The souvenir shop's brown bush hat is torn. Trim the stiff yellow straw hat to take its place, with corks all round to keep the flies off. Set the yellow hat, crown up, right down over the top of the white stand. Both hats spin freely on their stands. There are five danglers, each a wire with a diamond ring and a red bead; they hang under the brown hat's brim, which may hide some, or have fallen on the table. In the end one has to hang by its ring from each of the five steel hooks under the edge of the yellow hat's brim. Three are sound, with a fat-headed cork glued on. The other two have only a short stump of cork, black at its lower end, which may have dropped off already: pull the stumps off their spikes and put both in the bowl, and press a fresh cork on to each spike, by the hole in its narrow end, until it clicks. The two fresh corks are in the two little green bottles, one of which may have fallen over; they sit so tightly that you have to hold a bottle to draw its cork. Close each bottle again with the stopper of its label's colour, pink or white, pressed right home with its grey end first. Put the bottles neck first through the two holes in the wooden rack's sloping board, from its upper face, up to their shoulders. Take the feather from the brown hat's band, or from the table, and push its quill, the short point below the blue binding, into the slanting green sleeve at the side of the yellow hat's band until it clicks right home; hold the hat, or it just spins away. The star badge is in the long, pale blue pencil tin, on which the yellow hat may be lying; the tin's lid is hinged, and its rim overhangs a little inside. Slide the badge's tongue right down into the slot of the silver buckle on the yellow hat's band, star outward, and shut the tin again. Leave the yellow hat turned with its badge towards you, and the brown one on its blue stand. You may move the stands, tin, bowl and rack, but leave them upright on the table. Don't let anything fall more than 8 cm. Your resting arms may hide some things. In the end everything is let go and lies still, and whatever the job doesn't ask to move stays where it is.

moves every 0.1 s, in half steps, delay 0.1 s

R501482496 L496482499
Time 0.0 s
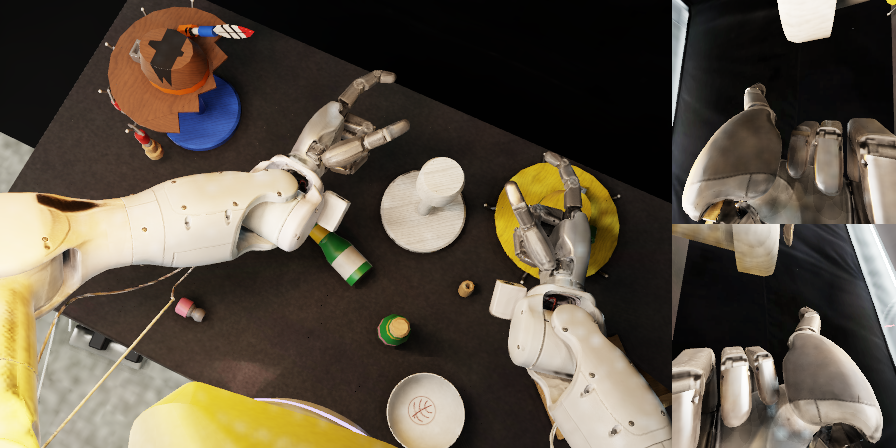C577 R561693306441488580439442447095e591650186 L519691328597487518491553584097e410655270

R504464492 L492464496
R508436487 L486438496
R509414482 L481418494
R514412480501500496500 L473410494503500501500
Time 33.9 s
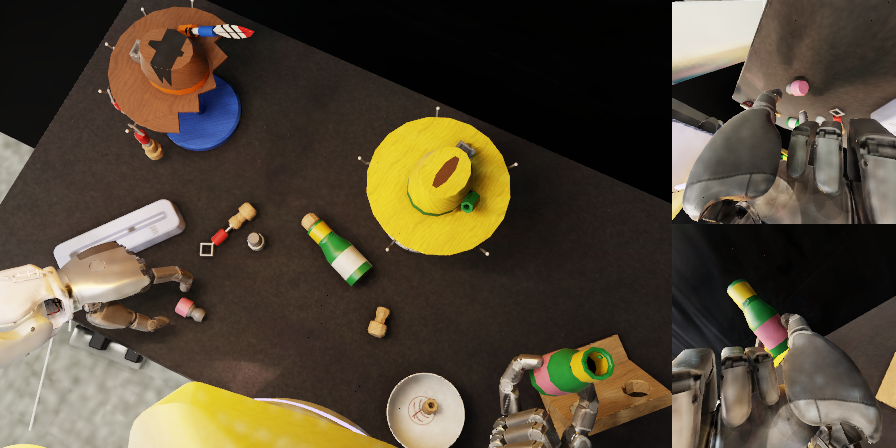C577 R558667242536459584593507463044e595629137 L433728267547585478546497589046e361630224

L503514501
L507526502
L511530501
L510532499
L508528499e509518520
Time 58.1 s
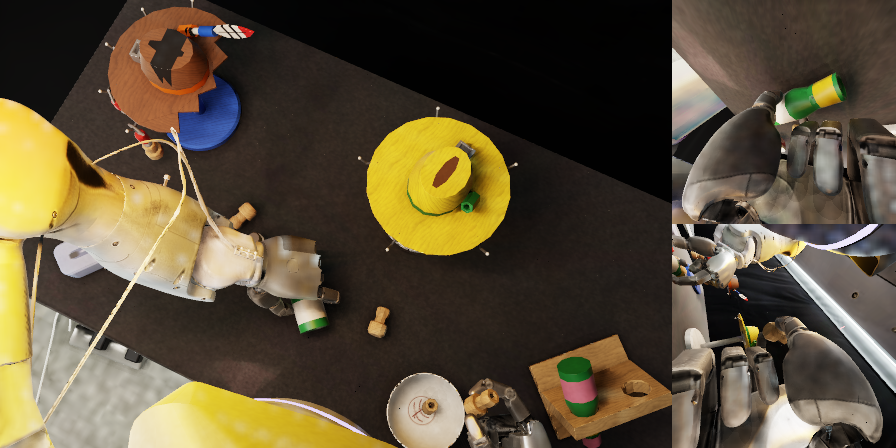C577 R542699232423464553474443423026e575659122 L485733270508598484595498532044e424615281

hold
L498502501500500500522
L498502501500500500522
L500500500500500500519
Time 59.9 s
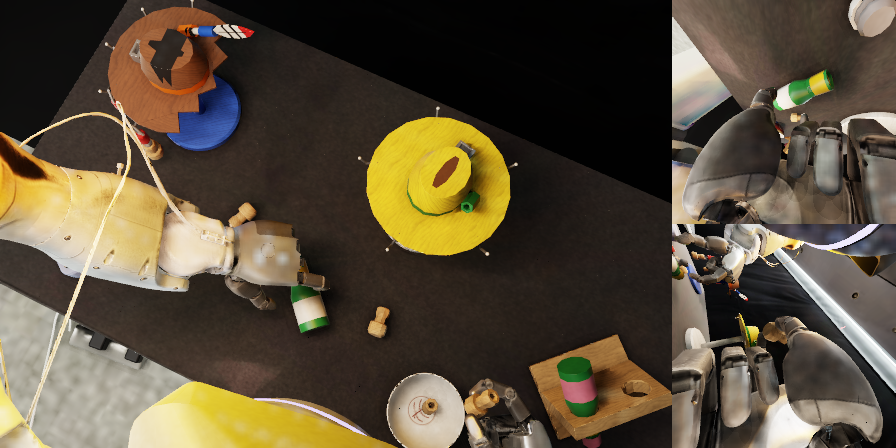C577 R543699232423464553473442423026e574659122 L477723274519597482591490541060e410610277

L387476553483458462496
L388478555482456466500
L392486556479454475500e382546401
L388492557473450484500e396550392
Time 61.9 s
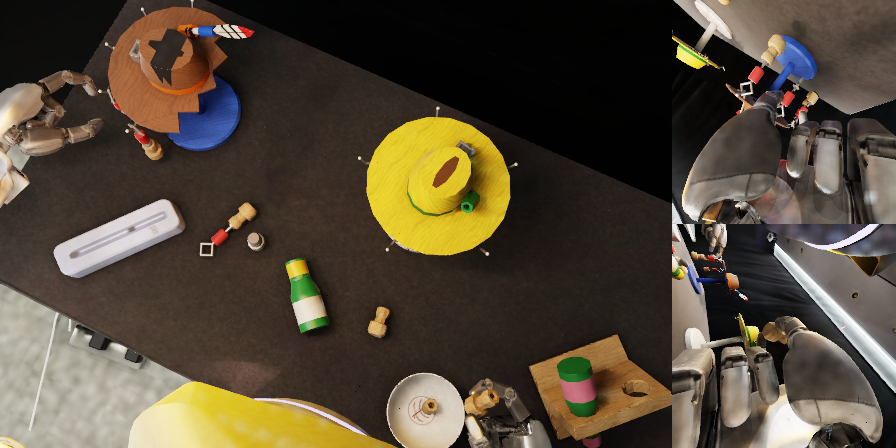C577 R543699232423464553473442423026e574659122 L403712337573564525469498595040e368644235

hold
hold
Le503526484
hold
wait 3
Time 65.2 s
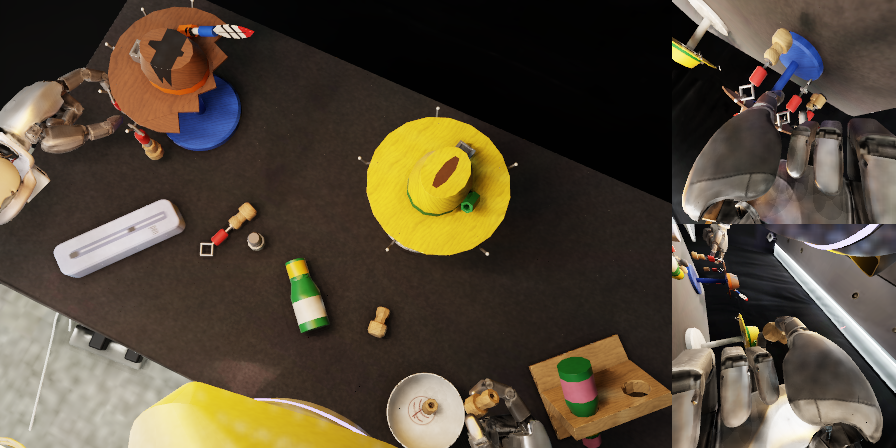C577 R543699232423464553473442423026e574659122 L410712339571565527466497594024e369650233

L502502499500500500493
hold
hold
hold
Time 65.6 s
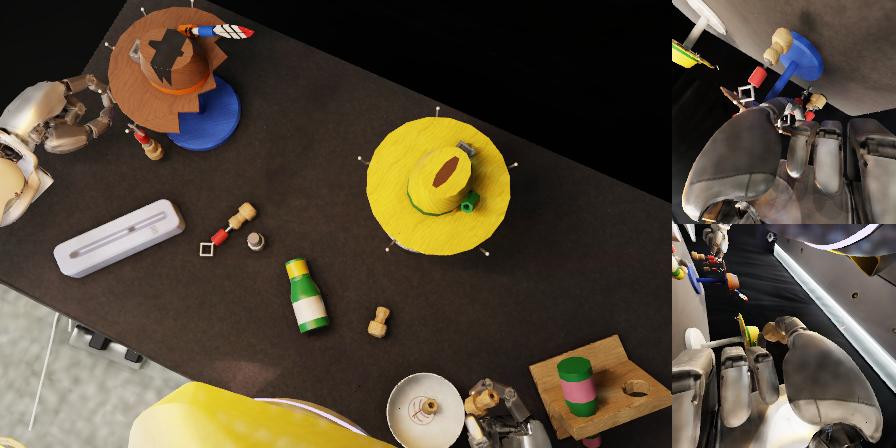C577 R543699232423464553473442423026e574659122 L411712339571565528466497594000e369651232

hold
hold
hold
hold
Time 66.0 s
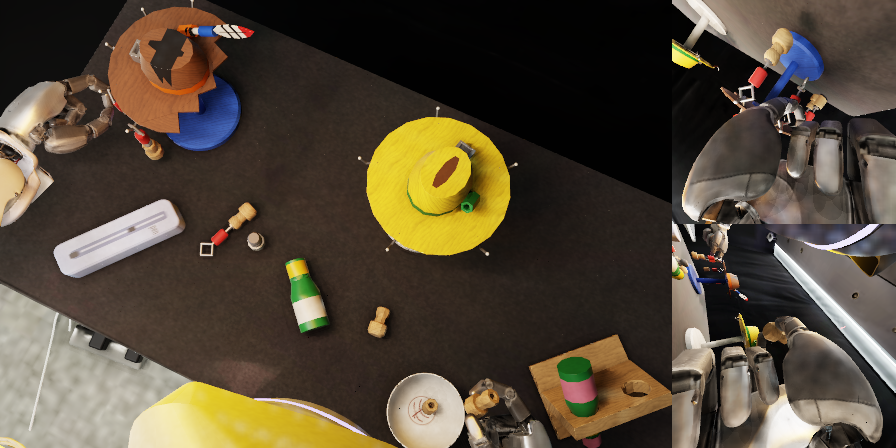C577 R543699232423464553473442423026e574659122 L411713339571565528466497594000e369651232

hold
hold
L482496498500500500520
L464492493500500500520
L459492493500500500532
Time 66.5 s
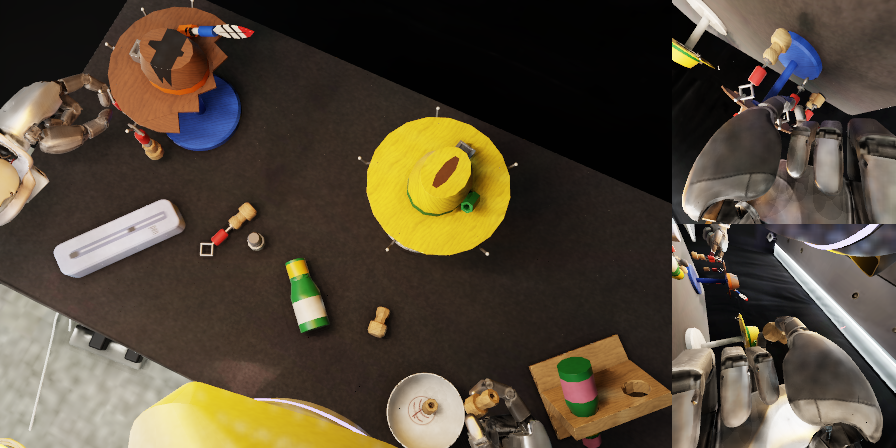C577 R543699232423464553473442423026e574659122 L408712339571565528466497594012e369649232

L460492495500500500521e489460510
L478494497500500500510e492466513
L496498499
hold
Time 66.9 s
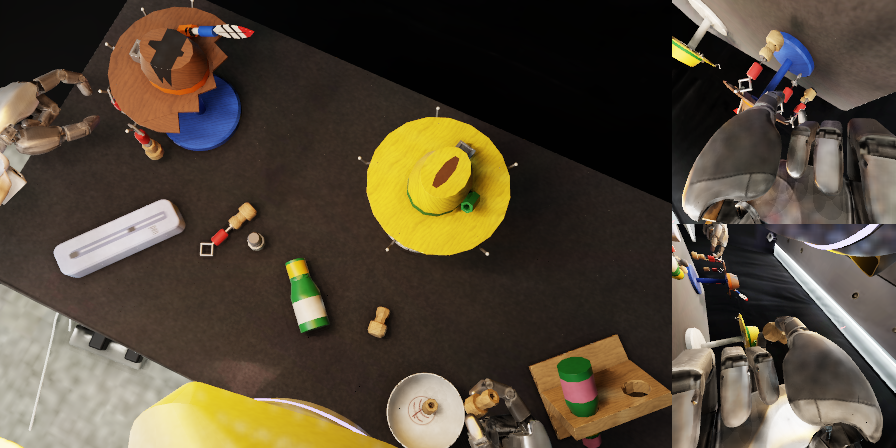C577 R543699232423464553473442423026e574659122 L402711338571565528466497594037e367644233

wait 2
L496500499e500498500
L485496499501498502500e497492499
L472492497e493482498
L463488498501496504500e491474499
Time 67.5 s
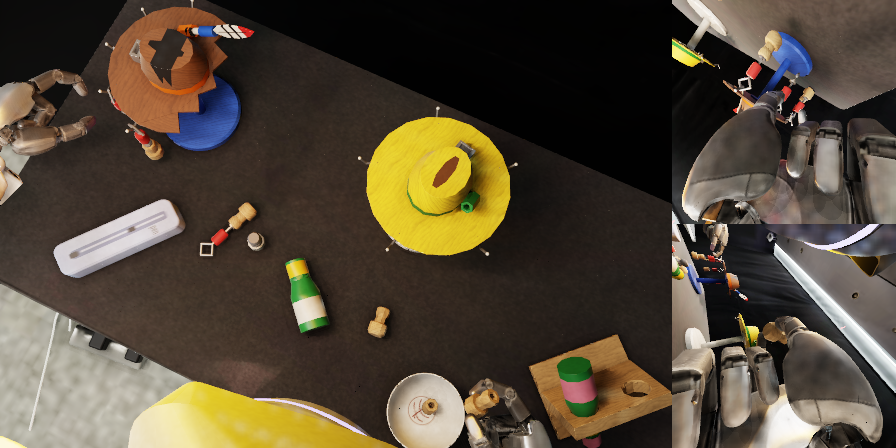C577 R543699232423464553473442423026e574659122 L400710337570565528466496594037e366643233

L459484497502494506500e491468499
L459482497501496504500e492464503
L460480501501498504500e494462508
L465478503502498506500e498460511
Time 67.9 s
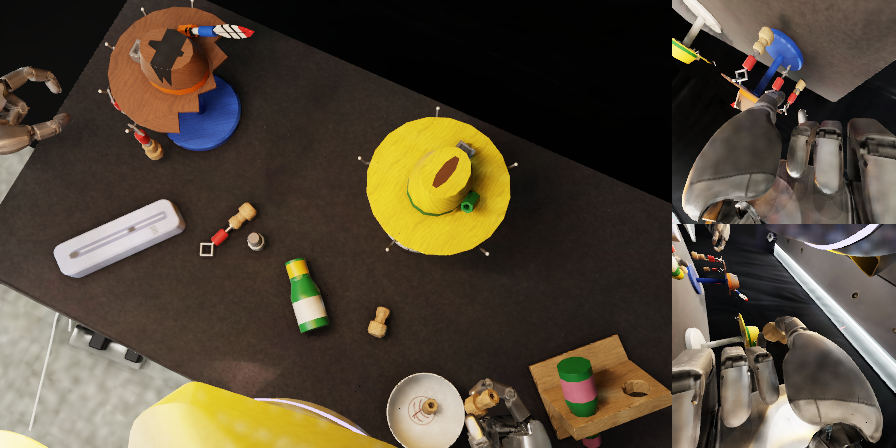C577 R543699232423464553473442423026e574659122 L391706337567567531463494593037e365636233

L479478505502500506500e499460517
L492484507501502504500e504464524
L503490508501504502500e510468528
L515498508501506502500e513476532
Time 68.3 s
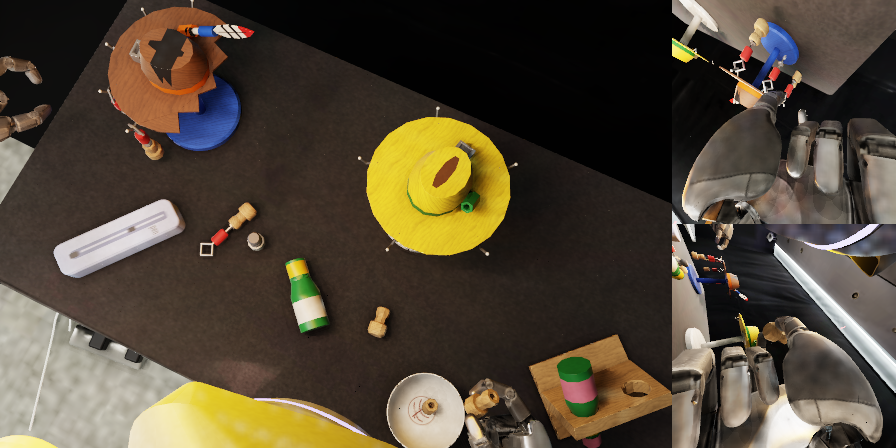C577 R543699232423464553473442423026e574659122 L387702338566568532463492593037e365628237

L526506508500506500500e515484533
L534514506499504496500e516490535
L537522502498504494500e517498532
L537526498498506494500e517504530
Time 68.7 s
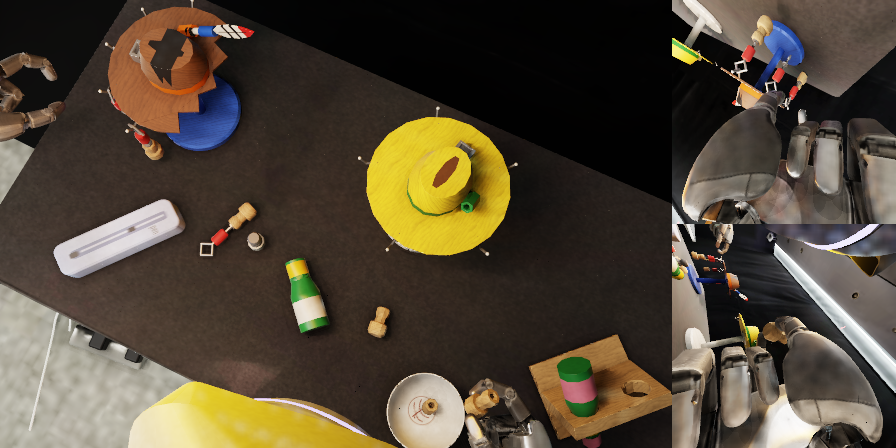C577 R543699232423464553473442423026e574659122 L393703340568567530466492594037e368625244

L536528494496504495500e515508525
L533530493496502495500e513512519
L529526492496502495500e511512515
L519522494496502495500e508510510
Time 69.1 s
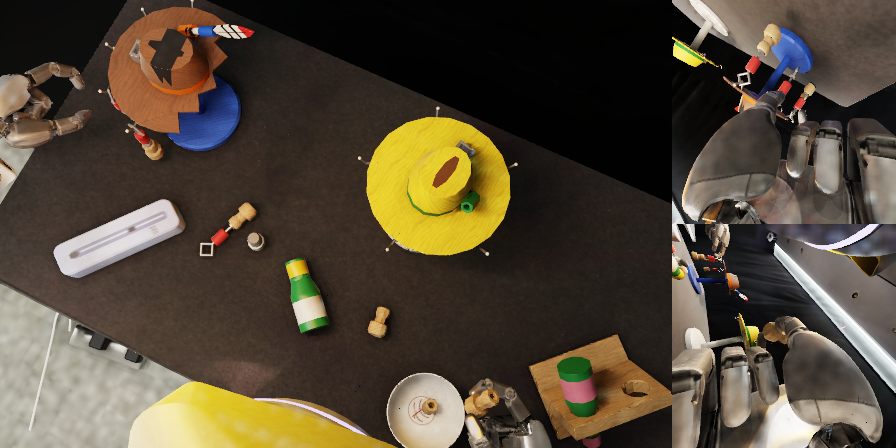C577 R543699232423464553473442423026e574659122 L401710338572565526469497595037e371626250

L511512496e504508507
L505506496e501502502
hold
hold
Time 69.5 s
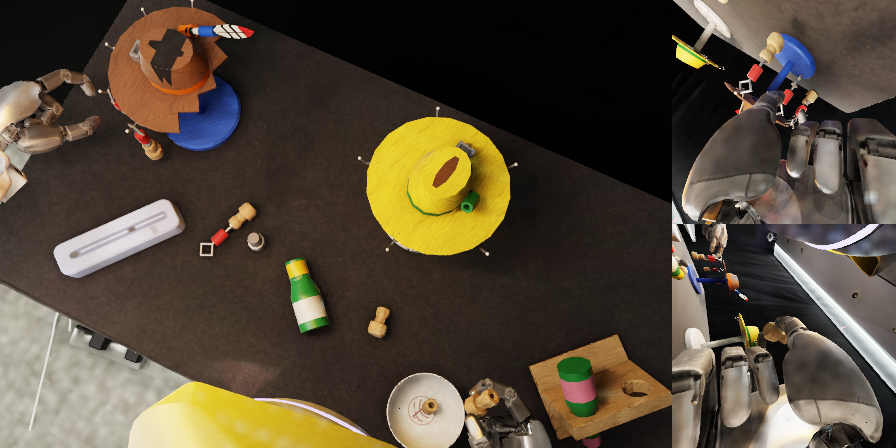C577 R543699232423464553473442423026e574659122 L403711338573564525469497595037e372627251

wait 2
L513502506
L526506508
L533506510
L534506512
L531506511
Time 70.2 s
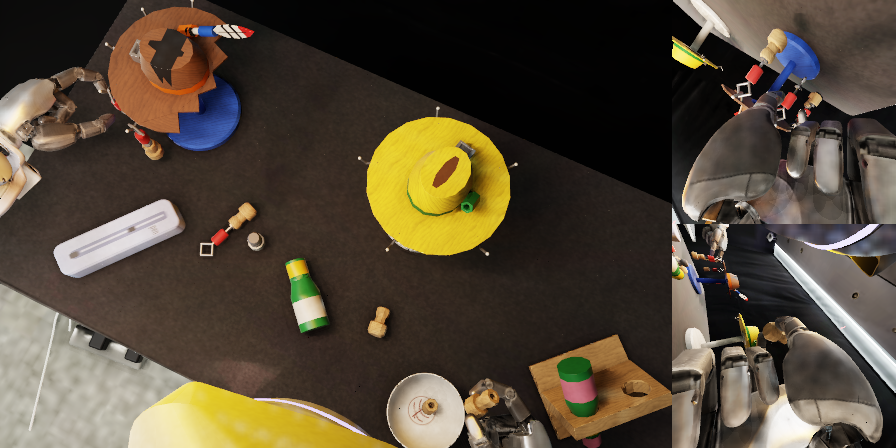C577 R543699232423464553473442423026e574659122 L408713340573564525469497595037e374628253

L526506508
L512502504500498500462
L503500501500498500462
L500500500500500500490
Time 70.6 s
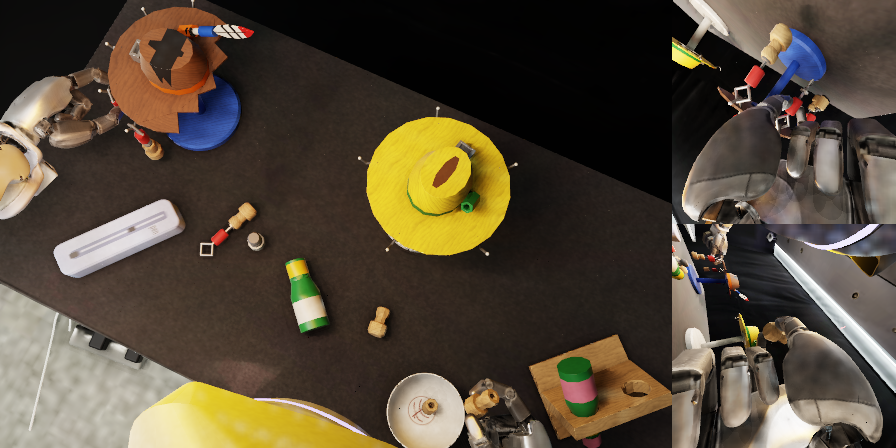C577 R543699232423464553473442423026e574659122 L412713341572564526469497595013e375628254

L500500500500500500490
L500500500500500500490
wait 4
R484496510500496500490 L493488498
R469490521498492501490 L489476498
R443480543496482501490 L475474494
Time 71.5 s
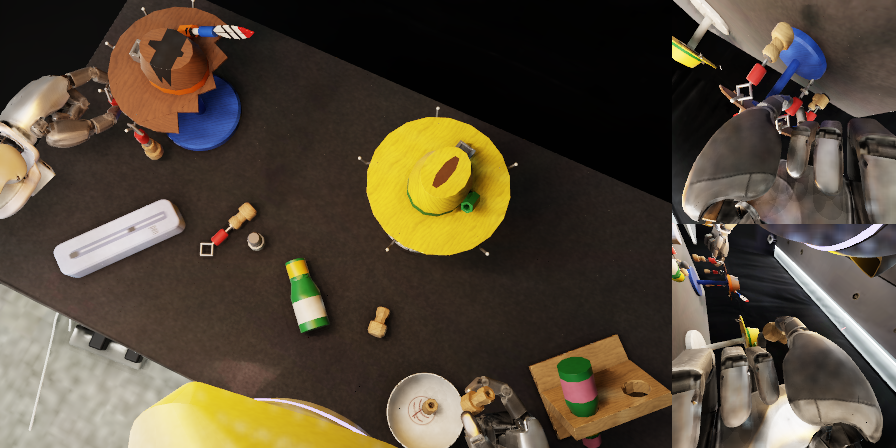C577 R539698234422464551476442422026e574662124 L411711341572564526469498595013e373627252

R423476558496472499490e488550538 L465476489
R409470569495464491490e495556559 L471470478496502495490
R400466574496458487490 L482464472495502491490
R399462576496456476490 L519442456487504481490
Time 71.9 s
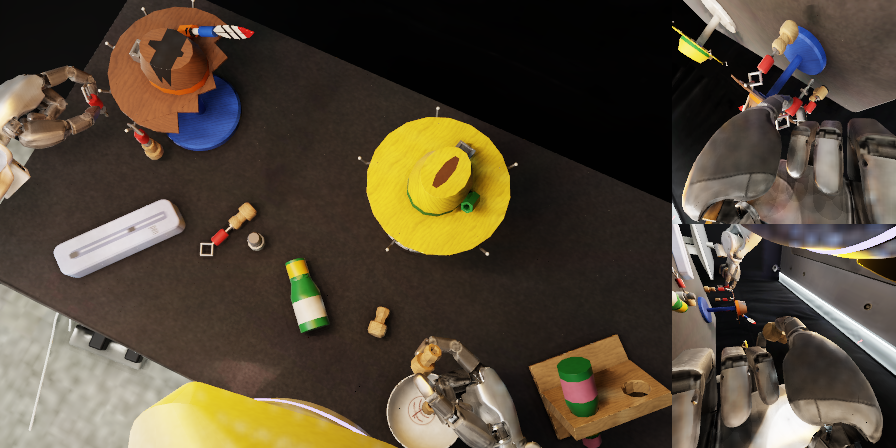C577 R522694247411470534491439421026e573670134 L406706337574563524469500595013e369625246

R397464577497454465490 L552422442478506472490
R399464576497456453490 L566416440478508472490
R401464576496458444490e514502671 L571420436480510471490
R420466563498468452490e515478656 L578428438480512473490
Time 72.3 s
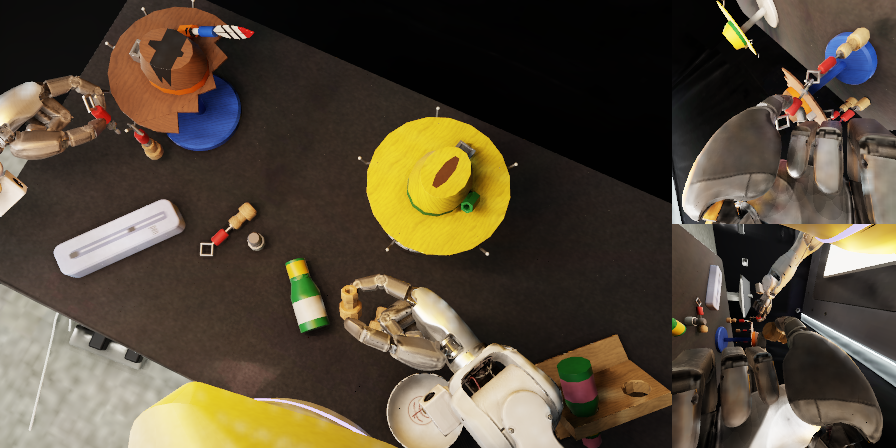C577 R501687263400500502499436423026e573679160 L418690325586549511477520595013e363622232

R440464552502480461490 L587434439482516477490
R462468536500490481490 L595444438485520480490
R475466527e512466555 L602450440487522481490
R490484514e527462531 L603454442488524483490
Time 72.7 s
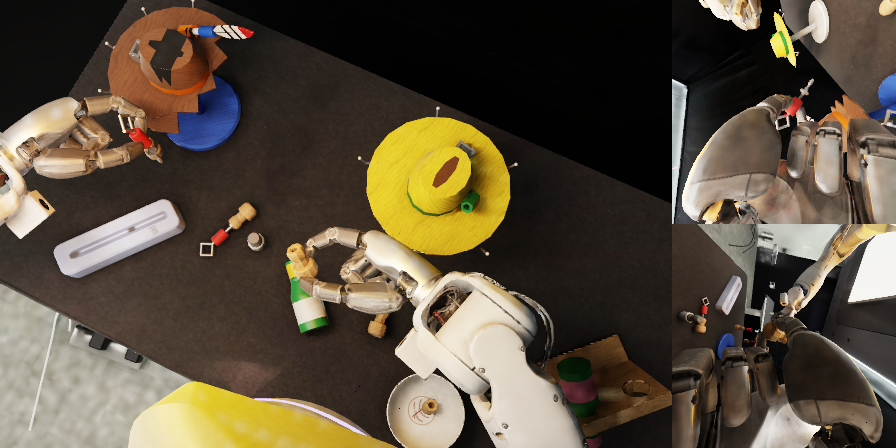C577 R489679273403521489495436423026e574675184 L438676311594533493494535593013e361622226

R502496506 L605454441488526483490
L606454439486526484490
Re520474508 L608454438486524484490
Re527466510 L598460446489522485490
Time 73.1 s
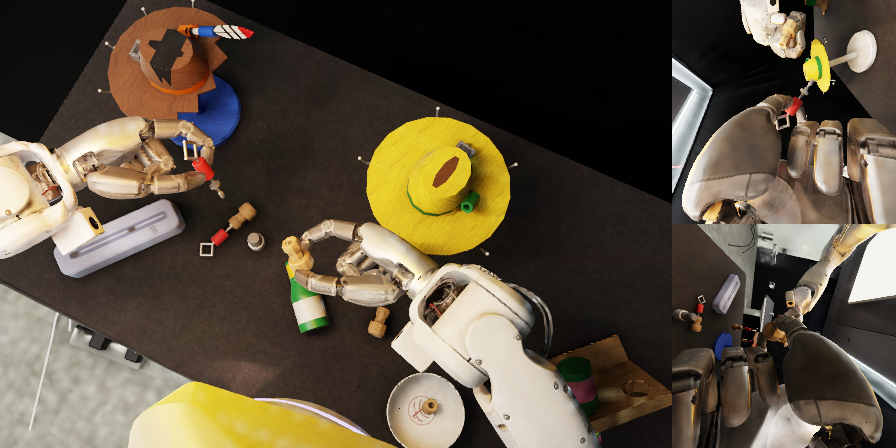C577 R489678274403522488495436423026e577671188 L461666298594519473517544588013e363622231

L587464451491520486490
L561474467495514491490
Re523466511 L539482478496510495490
Re523464511 L520492489497504497490
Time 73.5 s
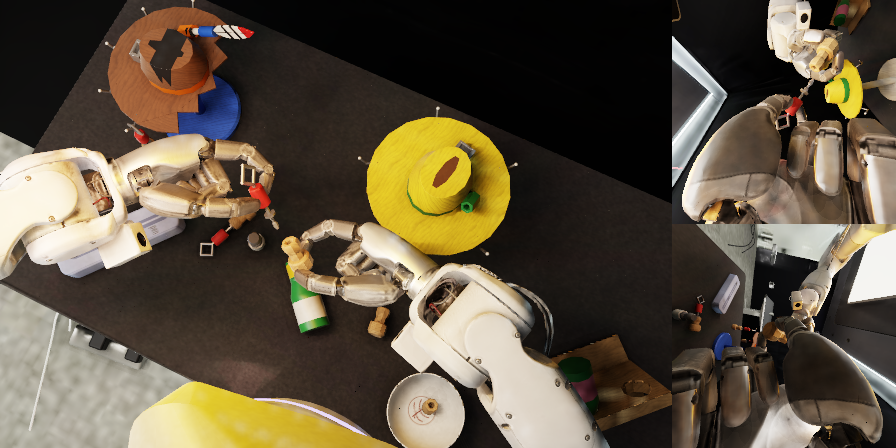C577 R489678274403521488495437423026e579668189 L477660289591509460532547582013e365623238

L506498498
hold
hold
hold
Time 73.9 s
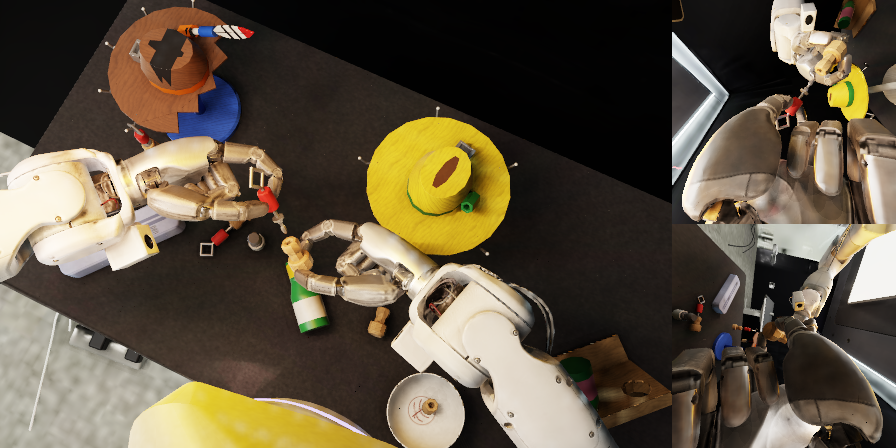C577 R489678274403522488495437423026e581665190 L479659288591508459533548582013e366623240

hold
hold
hold
hold
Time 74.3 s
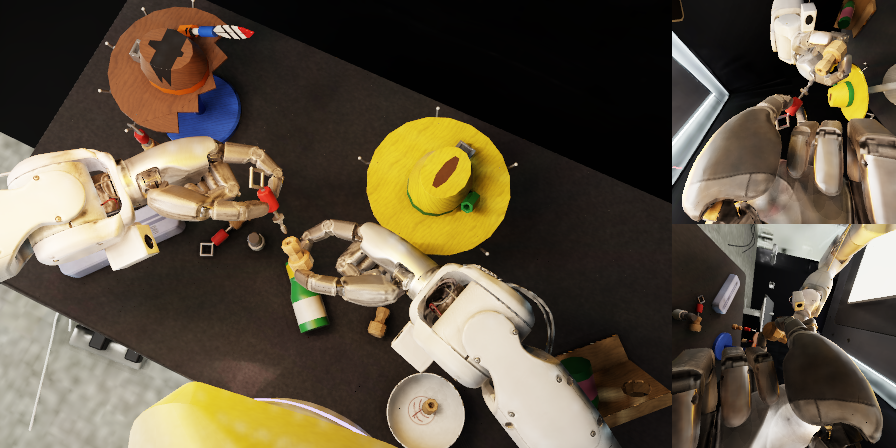C577 R489678274403522488495437423026e582664190 L479659288591508459533548582013e366623240

hold
R499494503498502501490
R499488504496504501490
R499492503e509482508
Re508484506
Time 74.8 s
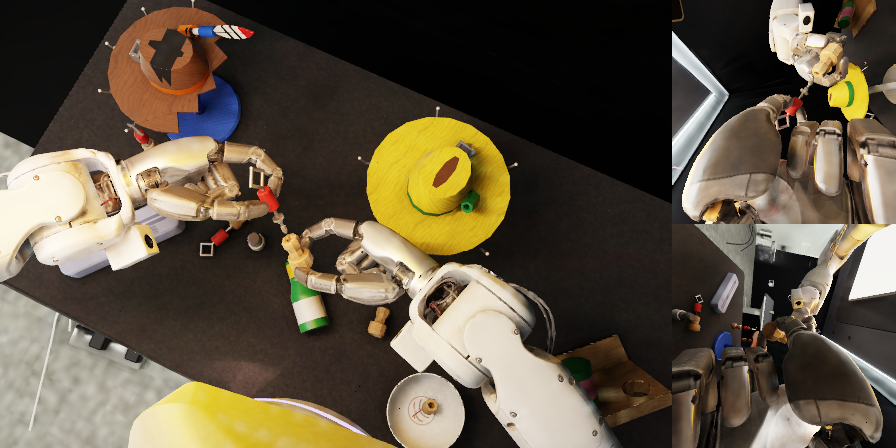C577 R489677275403521490494435424026e582663191 L479659288591508459533548582013e366623240

hold
hold
hold
R497496503
R494490508501502502490
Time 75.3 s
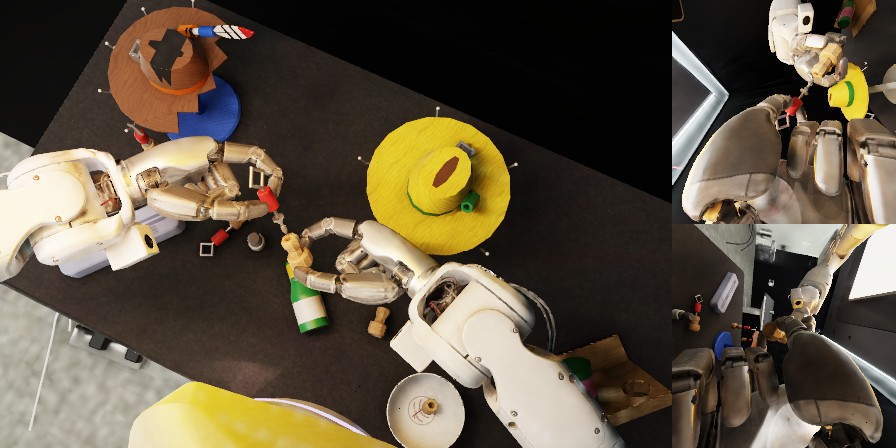C577 R489677275403521490494435424026e583661192 L479659288591508459533548582013e366623240

R495488510
R495488510e511466520
R493488511e515456525
R496486512
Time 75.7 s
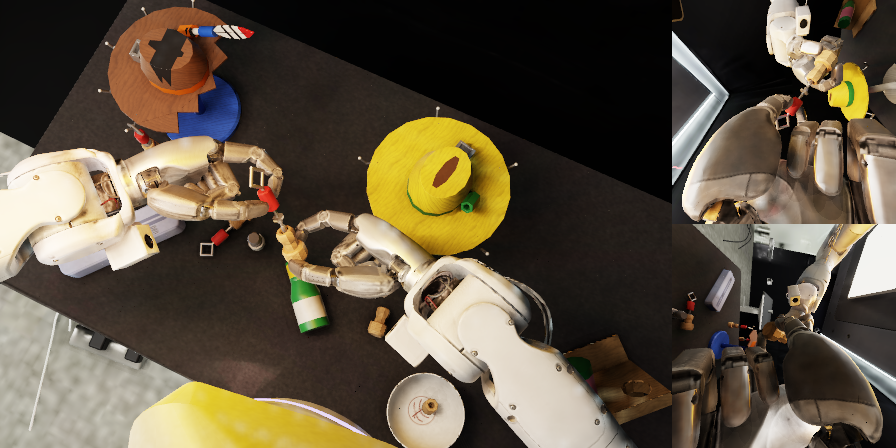C577 R487674277402520491494435424026e583658195 L479659288591508459533548582013e366623240

R495488510
R495488510
R494490508e506468517
R496492506e510462518
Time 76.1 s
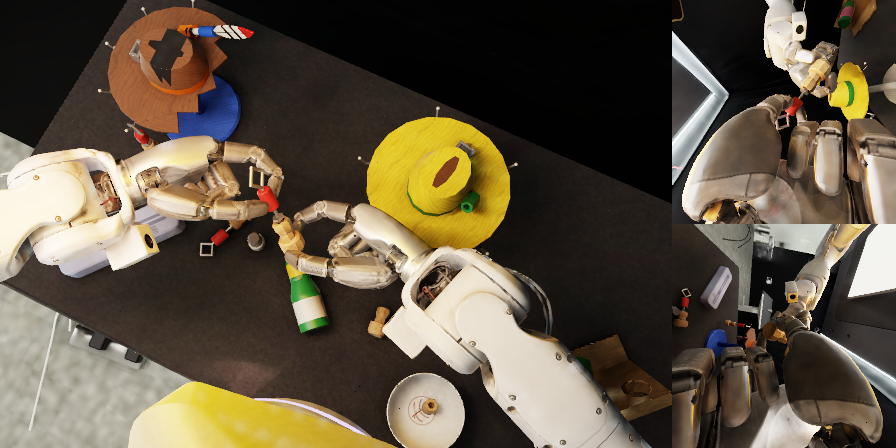C577 R486672279402520491494435424026e584655197 L479659288591508459533548582013e366623240

R499496504
hold
hold
hold
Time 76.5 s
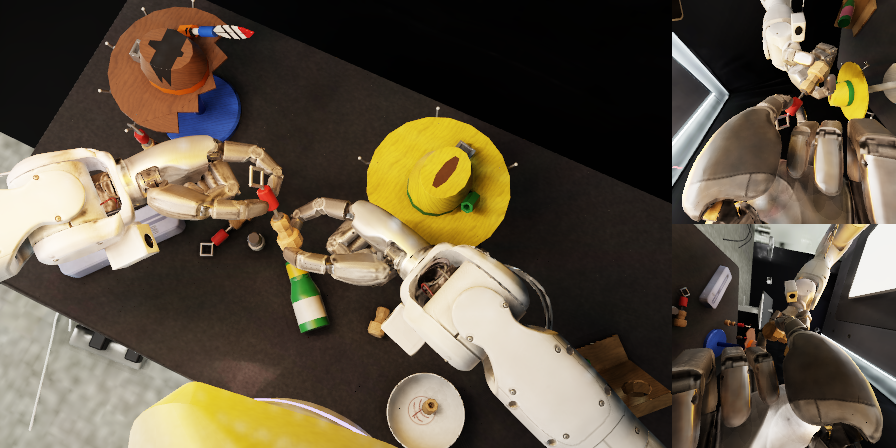C577 R486672280403520491494435424026e585651199 L479659288591508459533547582013e366623240

hold
R500498500500500500526
R500498500500500500526
R500498500500500500521
R500500500500500500505
hold
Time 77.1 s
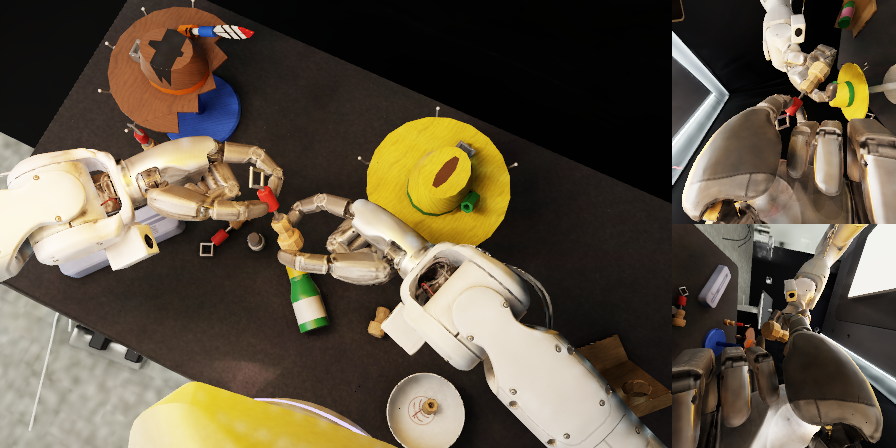C577 R486671280402520491494435424047e585651199 L479659288591508459533548582013e366623240

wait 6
R518502496
R535504492
R546502486497502510500 L503514508508502504490
R550500481494502521500e526488457 L508528516513502506490
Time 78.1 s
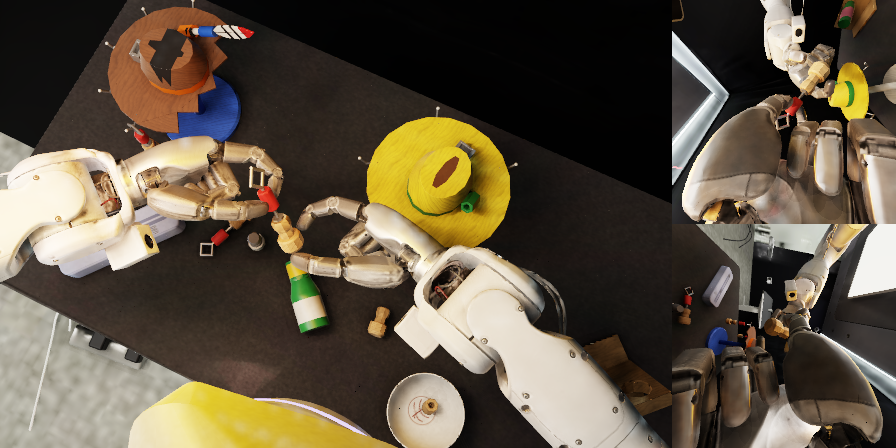C577 R492671278402517491496435425048e587651194 L479660289590510459533546583013e367623242

R537496477485506543500e518506454 L517548532520502510490
R523490473478510560500 L523566543527502516490
R532498481473514564505 L530582551534502518490
R546502493471516563505 L532594557539504521490
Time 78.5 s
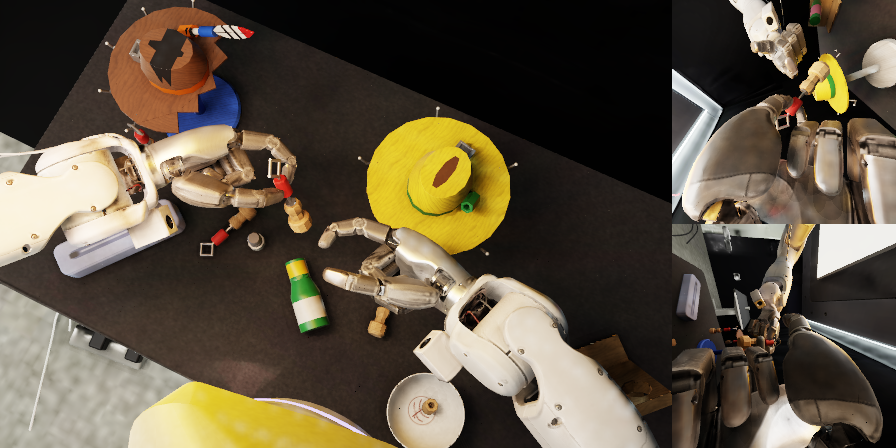C577 R497670273402482496516428433049e590654186 L482672297588526461529535589013e372624250

R559486512465516558500 L534596556539504523490
R566466526460514556500 L535596560539504523490
R566458533456514551500 L534592558537504521490
R568456538452514550500 L532592557539504521490
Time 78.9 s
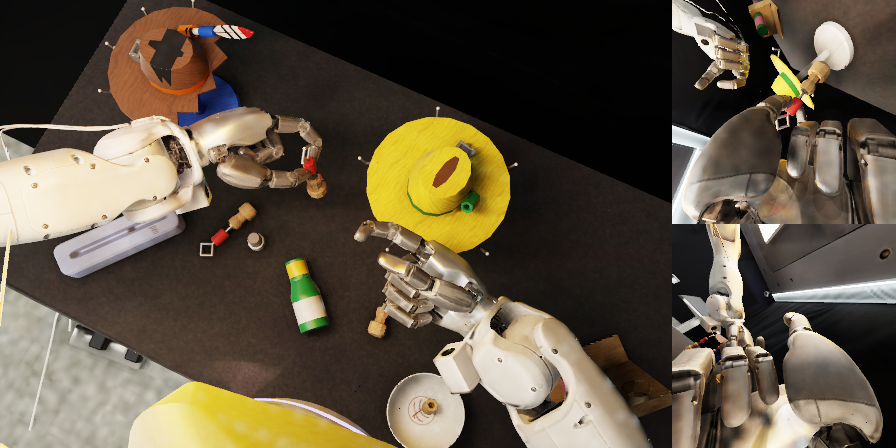C577 R509665276420443519542424451051e590658178 L489693311581551471527511595013e385628265

R567468536450514545506 L535572541529504516490
R568480532446514541506 L540550524518502511490
R565494522443514536500 L537526509510500505490
R560506515439512533500 L535510497
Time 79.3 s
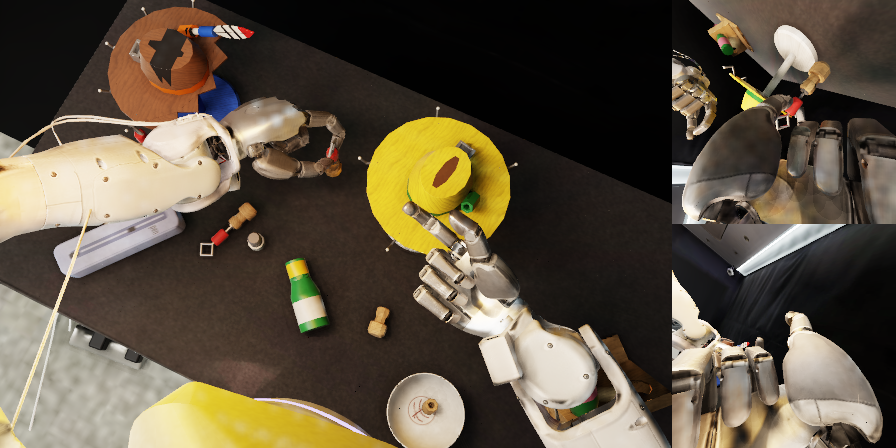C577 R525659283448436556566428479056e593654172 L497707319574564481529495596013e398632273

R554516505437510532500 L518504498
R549522496438510528500 L506500500
R536530481436506522505e517458469
R526534470435504520505e516458471
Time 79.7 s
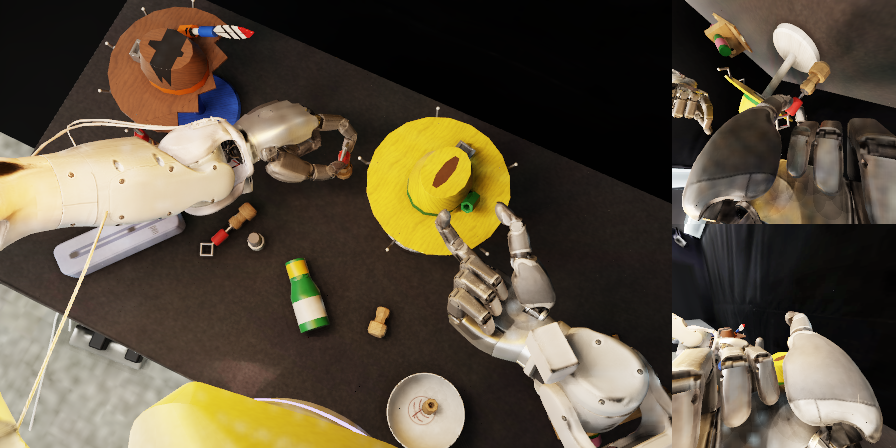C577 R534663282465462586581441507059e595649166 L499707318574564481529495596013e400633274

R500552470440506516500
R476570474446506514500
R450588477451508512500
R432598481455510509500
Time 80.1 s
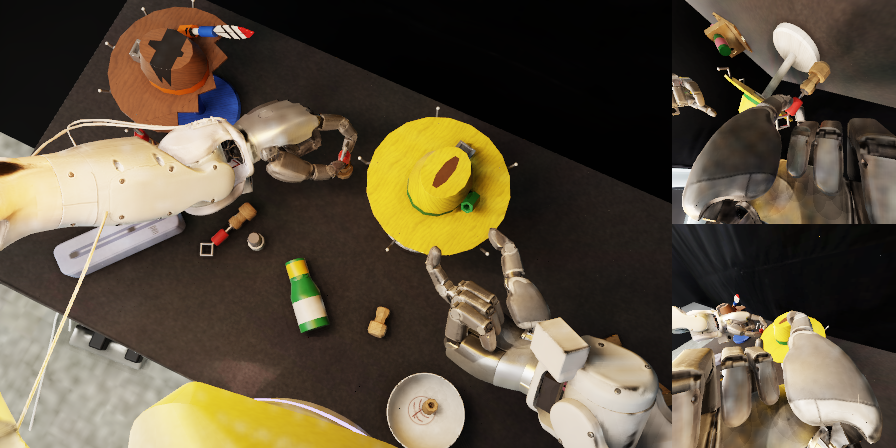C577 R532674276472494596587456523060e596647164 L499707318574564481529495596013e400633274

R425600479455508509500
R423598478457508510500
R420596474457508510505
R419594473455506511505
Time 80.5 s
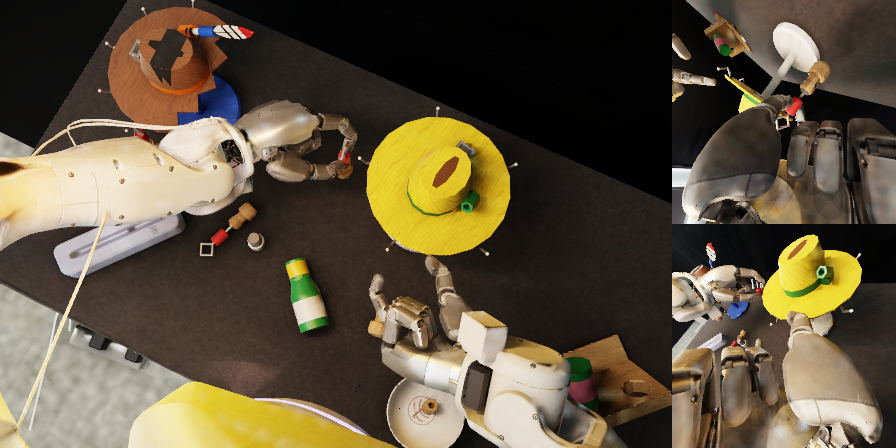C577 R516695272478525594592472529061e592656172 L499707318574564481529495596013e400633274

R414590472456506513500
R413586468458506514500
R422576469462504513500
R430568473466504512500
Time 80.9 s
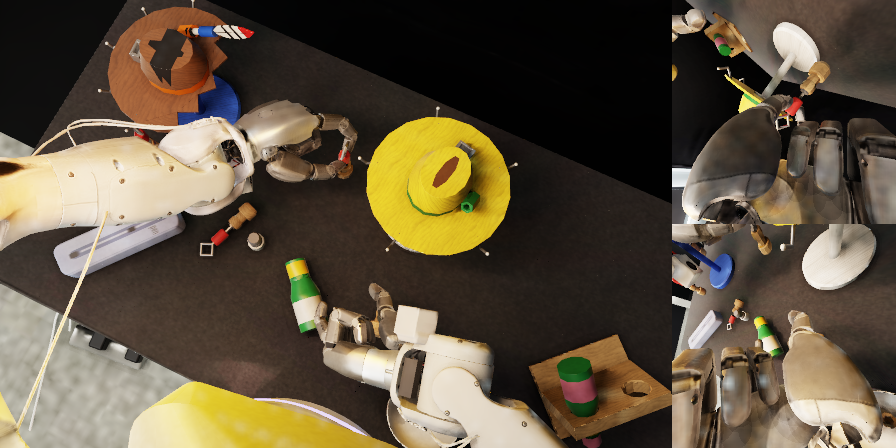C577 R498713266478552583595491530064e584666181 L499707318574564481529495596013e400633274

R450548483477504508500e475514532
R466530488485502505500e487504525
R486512496492500503500
R497504499
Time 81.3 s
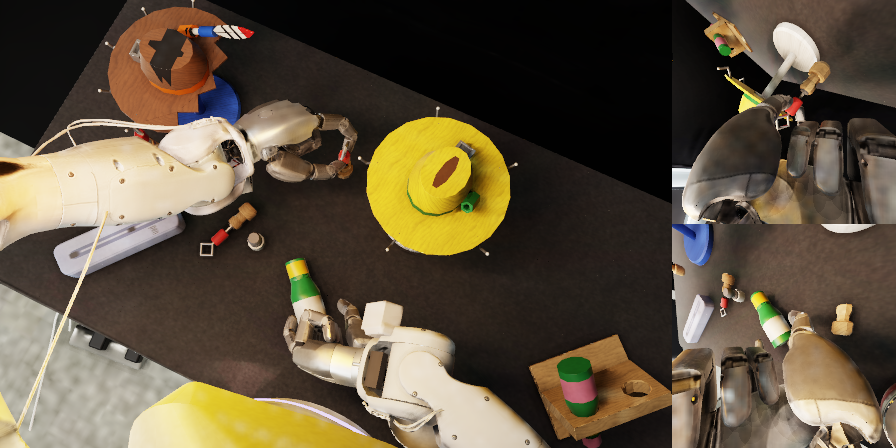C577 R488722263477563574596501529064e579670186 L499707318574564481529495596013e400633274

hold
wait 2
L509504497498506501490
L516506492496510501490
L521508489497508499490
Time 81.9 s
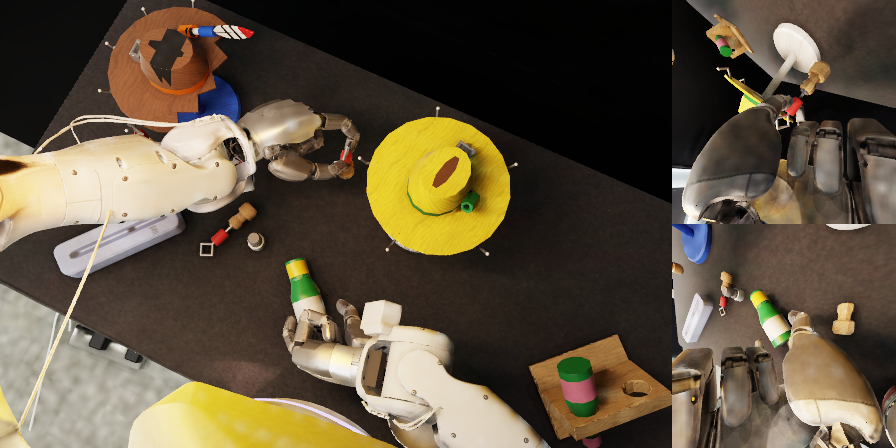C577 R488723263477564573596502529064e578670187 L501708318574564478531496595013e402634274

L522508490
L520510491
L519514494
L515518495
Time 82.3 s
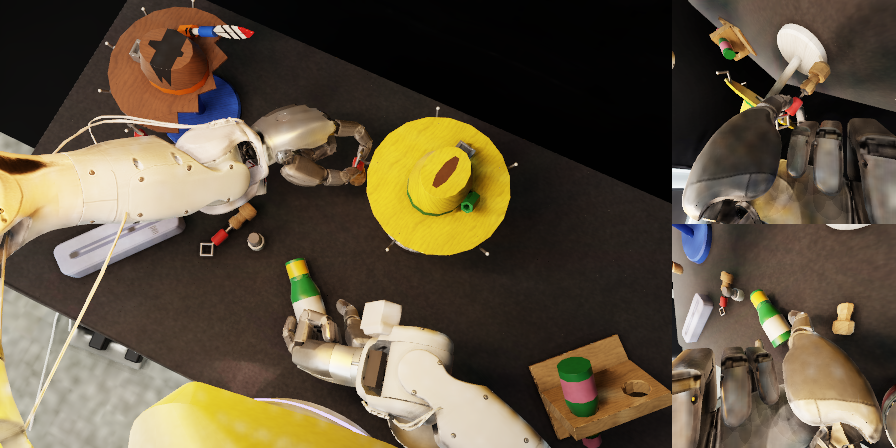C577 R488723263477564573596501529064e578670187 L506710316573564476533497594013e405636276

L513518496
L507510496
hold
hold
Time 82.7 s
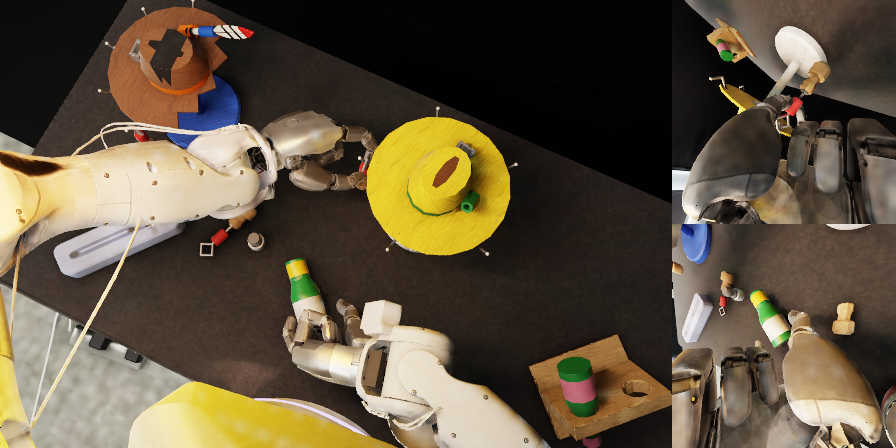C577 R488723263477564573596502529064e578670187 L507712316573564476533497594013e407637276

hold
L500500500500500500529
L500500500500500500529
L500500500500500500521
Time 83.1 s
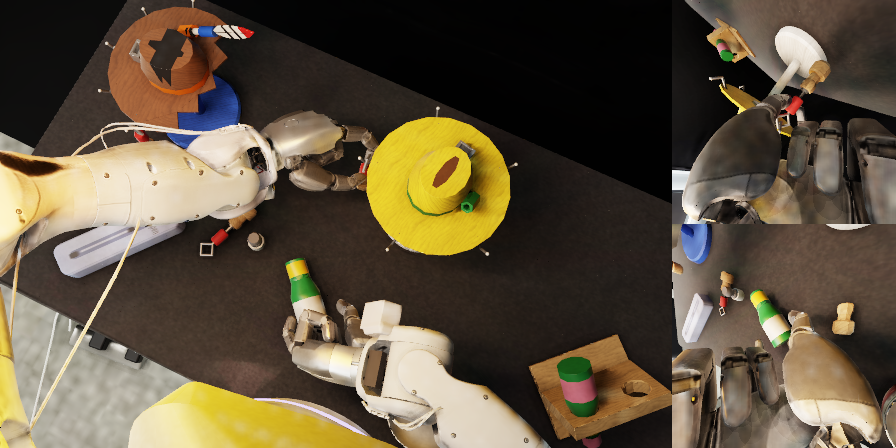C577 R488723263477564573596502529064e578670187 L507712316573564476533497594026e407637276

hold
hold
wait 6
R495512504
R491524505
